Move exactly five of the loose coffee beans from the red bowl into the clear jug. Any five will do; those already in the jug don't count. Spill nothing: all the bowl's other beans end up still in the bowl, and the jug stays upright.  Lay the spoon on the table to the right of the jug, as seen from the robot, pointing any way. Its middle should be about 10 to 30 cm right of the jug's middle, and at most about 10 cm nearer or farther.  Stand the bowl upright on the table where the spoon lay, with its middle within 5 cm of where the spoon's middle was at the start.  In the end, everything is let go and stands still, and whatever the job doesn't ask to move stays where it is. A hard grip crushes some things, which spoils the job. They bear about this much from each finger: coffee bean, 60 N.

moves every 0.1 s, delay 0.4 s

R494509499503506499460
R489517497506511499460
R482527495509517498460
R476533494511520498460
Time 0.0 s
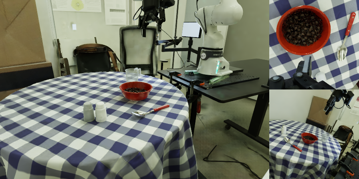C522 R515518450501595470566477428088e616410516

R472536494512522498460
R470537495513523498462
R470536495512523498472
R471533494511521498482
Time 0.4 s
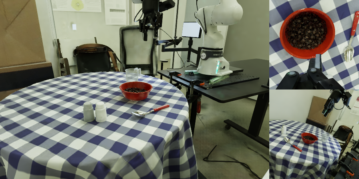C522 R513523449500597474557479421060e613410513

R476525495509517499492
R478521496508514499500
R481517497506513500500
R483514497506511500500
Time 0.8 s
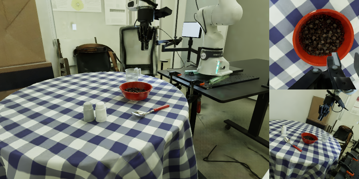C522 R507533448499599486538487408021e602411505

R486512498505510500500
R488510498504508500500
R492507499503506500500
R493506499503505500500
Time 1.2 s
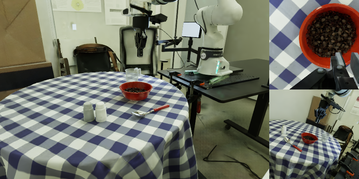C522 R502540447499600493524494403017e594413499

R493506499504505500500
R493507499504506500500
R494506499504505500500
R496504499503503500500
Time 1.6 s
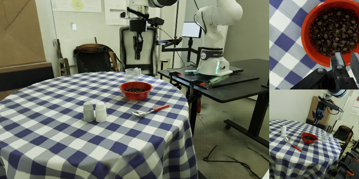C522 R500543447499600496517496402017e590415497

R498502499502502500500
hold
hold
hold
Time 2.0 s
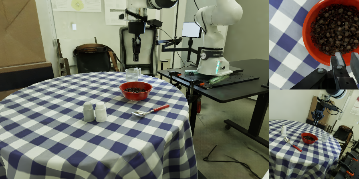C522 R498545447499600498513498401017e588416495

hold
hold
hold
hold
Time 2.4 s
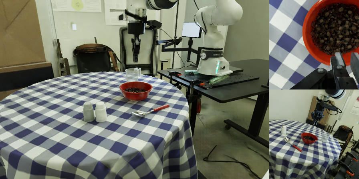C522 R498545447499600499512499401017e587416495

hold
hold
R498512501500496499500
R497523502500492500500
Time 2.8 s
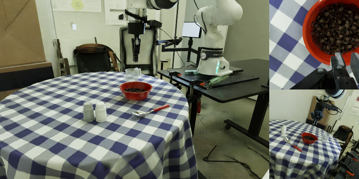C522 R498545447499600500511500401017e587416495

R495537503500487500500
R492545503499485501500
R491547503499484501500
R492538503499487501500
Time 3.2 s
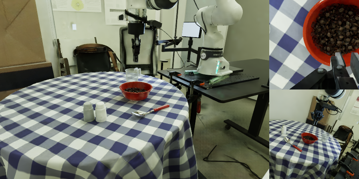C522 R498546447500600500512500401017e587417494

R492531502498488501500
R491524501498489501500
R491520501498490502500
R492517500498492502500
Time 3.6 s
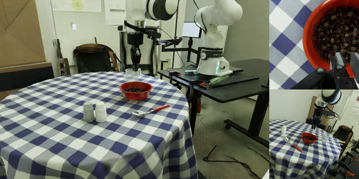C522 R497558448501600502524501403017e581420491

R493515500498493502500
R494512500498493502500
R493510501498494502500
R493510501498494502500
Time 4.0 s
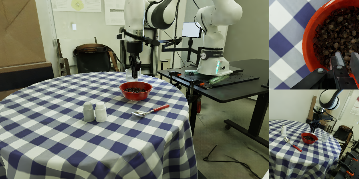C522 R497566448501600502532502405017e576423488

R493510501498494502500
R494509501498494502500
R494506501498495502500
R495503501498496502500
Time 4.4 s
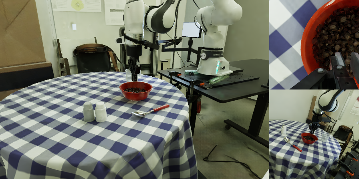C522 R496570448501600502536502407017e573425487

R495501501498497502500
R495500501498498502500
R495500501498498502500
R497501501498498501500
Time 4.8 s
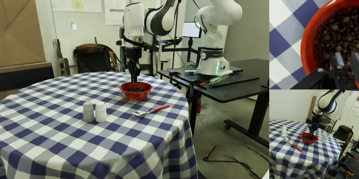C522 R496572448501600502539501408017e572426486

R499501501
hold
hold
R503500500
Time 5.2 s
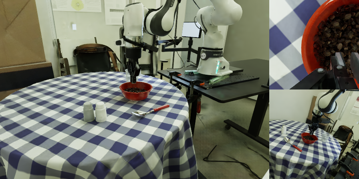C522 R495572448500600501540501408017e571427487

R503500500
R502500500
hold
hold
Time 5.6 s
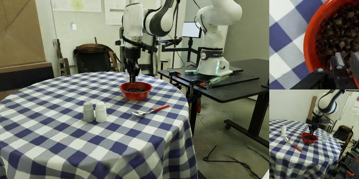C522 R494572449499600500541501409017e571427487

hold
hold
R503506502
R505513503
R506515503
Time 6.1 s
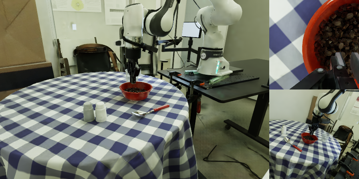C522 R494572448500600500541500409017e571427487

R504517502
R502516501
R501515500
R500512500
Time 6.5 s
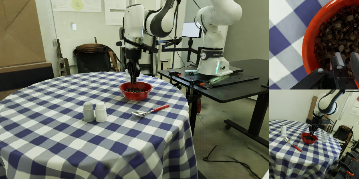C522 R495574449500600500541500409017e571427487

R499511499
R499510499
R498509499
R498509499
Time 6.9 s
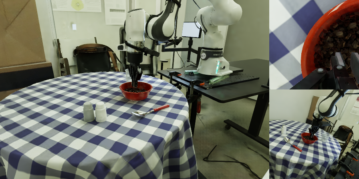C522 R497578450500600500541500409017e569429486

R498509499
R498507498
R497505498
R497503498
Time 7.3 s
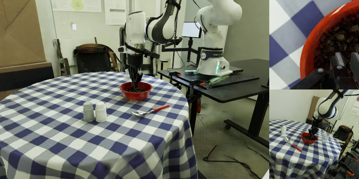C522 R497580450500600500541500409017e568430485

R497502498
R497502498
R497502498
R497502498
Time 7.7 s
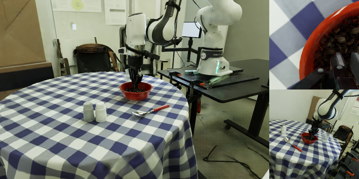C522 R497582450500600500541500409017e567430485

R497502498
R497502498500500500483
R498502499500500500483
R499501499500500500486
R500500500500500500495
R500499500500500500495
R501499500500500500495
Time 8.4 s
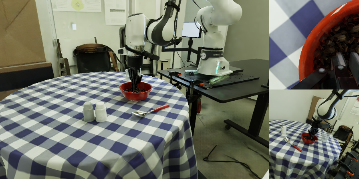C522 R496582450500600500541500409010e567431485

R501487500
R501475500
R501454504
R503435508501499499495
R503432529501498499495
R503436549
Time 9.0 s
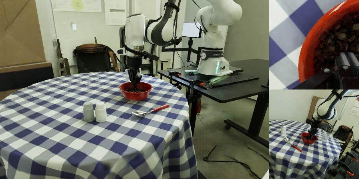C522 R496582449499600500541500409006e567431485

R505457562
R508476566501499498495
R510490562
R511496544
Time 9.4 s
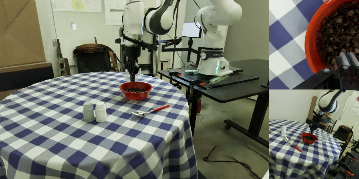C522 R493568450498600499542500409006e573425489

R509497541
R507495542500499499495
R505494548
R506494540
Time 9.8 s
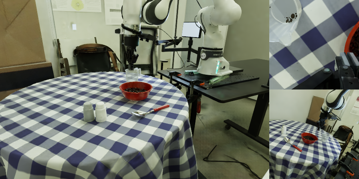C522 R492561467499600500543500410006e579420496

R505497541
R505501541500499501495
R505502538
R505514530
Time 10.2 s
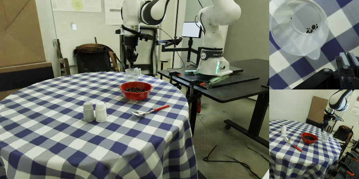C522 R492561479500600500544500410006e579419499

R505522519
R505524511
R504526506
R503524505
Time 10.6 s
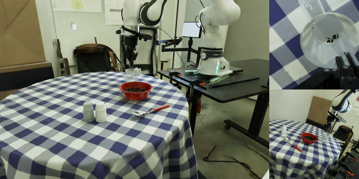C522 R492563490500600500544500410006e579419502

R502521504
R502518503
R501514502
R501510501
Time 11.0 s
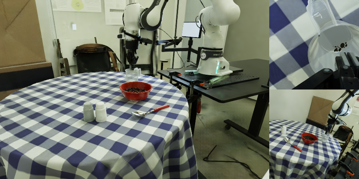C522 R493569493500600500544500410006e575421502

R500508501
R499508501
R499509501
R499509502
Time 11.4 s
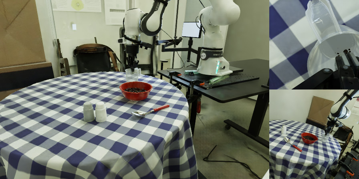C522 R493574493500600500544500410006e572423501

R499506502
R498504502
R498501501
R498500501
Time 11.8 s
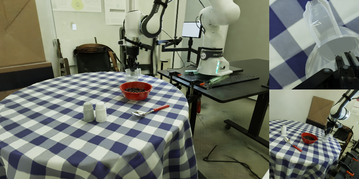C522 R494577493500600500545500410006e570424500

hold
hold
hold
hold
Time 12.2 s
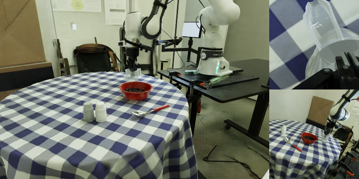C522 R494578494500600500544500410006e569425500

hold
hold
hold
R500500500500500500514
R500500500500500500512
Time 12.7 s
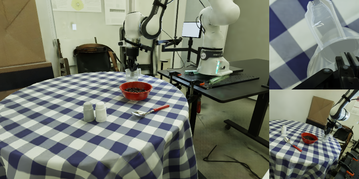C522 R493578494499600500544500410006e569425500

R500489500500500500511
R500477500
R501457499
R504438498
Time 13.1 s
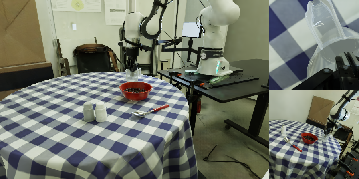C522 R493578494499600500544500410011e569425500

R510442485501499499500
R515453473
R519469464502500498500
R523487459502500498500
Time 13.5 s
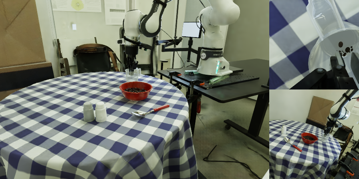C522 R491574493498600499545500411018e571423501

R523497458502500498500
R523501458502500498500
R521505458502501498500
R519509458503501498500
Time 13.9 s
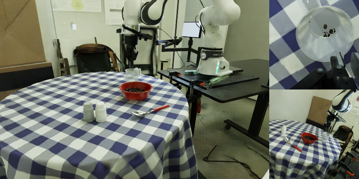C522 R491561485498600498547500412018e580418502

R516513459503501499500
R513517458503501499500
R509518459
R506518463
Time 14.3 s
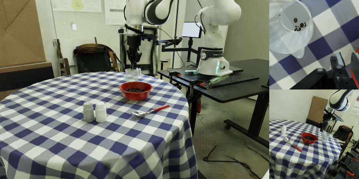C522 R496561470499600498548498412018e581418498

R504515471
R502513477
R501511481
R501509483
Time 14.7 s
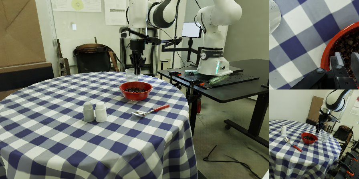C522 R500565457500600498549498413018e579420493

R502508485
R502506487
R501505490
R501504491502501501500
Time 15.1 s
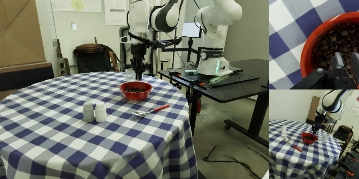C522 R501569450501600498549498413018e577423489

R501504492
R502505491
R502504492
R501503495
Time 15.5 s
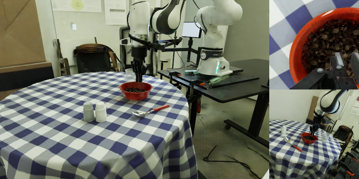C522 R502571446501600498549498413018e575424487

R500502497
hold
hold
hold
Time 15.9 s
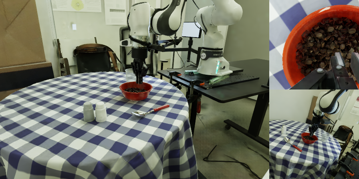C522 R502572444501600498549498413018e575425486

hold
hold
hold
R499500502
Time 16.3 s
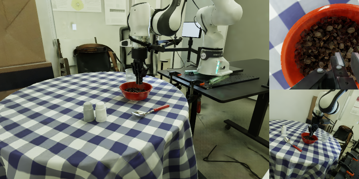C522 R502572443500600499549499413018e575425486

R499500502
hold
hold
hold
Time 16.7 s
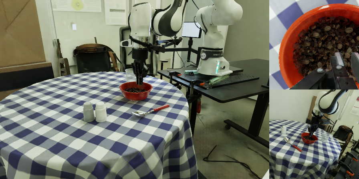C522 R502572443500600500548500412018e575425485

hold
R503508501
R505514502
R505516502
R504518502
R504516502
R503514501
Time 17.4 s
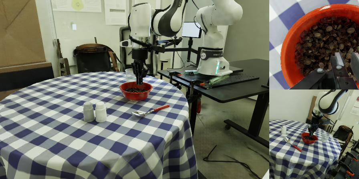C522 R502573443500600500548500412018e574425485

R503509501
R502508500
R502508500
R502507500
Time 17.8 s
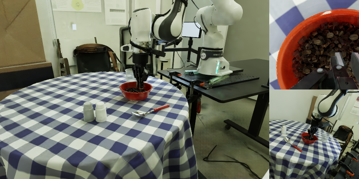C522 R503578444500600501548500412018e572427483

R501507500
R501506499
R501504499
R501502499
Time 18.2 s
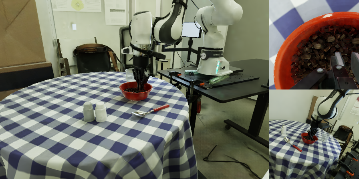C522 R504580444500600501548501412018e571429482

hold
hold
hold
hold
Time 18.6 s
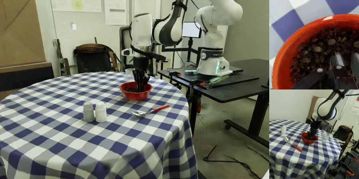C522 R504582444500600501548501412018e570430482

hold
hold
R502501500499500500483
R502501500499500500483
R502501500500500500486
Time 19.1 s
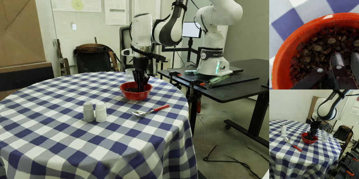C522 R503582444500600501548501412018e570430482

R502500500500500500495
R502499500500499500495
R501499500500499500495
hold
